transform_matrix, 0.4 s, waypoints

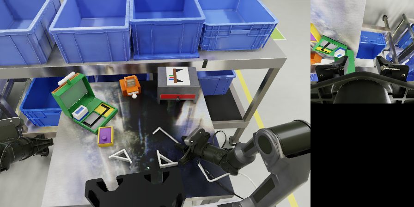R 281 -167 26, 68 53 -50, -61 79 0, 30. L 267 332 161, 64 8 -76, -12 99 1, 63. Camera -116 -6 739, 65 -9 -76, -14 -99 0
right matrix: -0.396 -0.614 0.683 0.281 -0.309 0.789 0.531 -0.167 -0.865 -0.001 -0.502 0.026; gripper: 0.030
left matrix: -0.759 -0.116 0.641 0.267 -0.085 0.993 0.079 0.332 -0.646 0.005 -0.763 0.161; gripper: 0.063

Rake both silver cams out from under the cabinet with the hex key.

right matrix: -0.397 -0.614 0.682 0.286 -0.308 0.789 0.531 -0.165 -0.865 0.001 -0.503 0.016; gripper: 0.016
left matrix: -0.760 -0.109 0.641 0.267 -0.081 0.994 0.073 0.332 -0.645 0.003 -0.764 0.161; gripper: 0.062
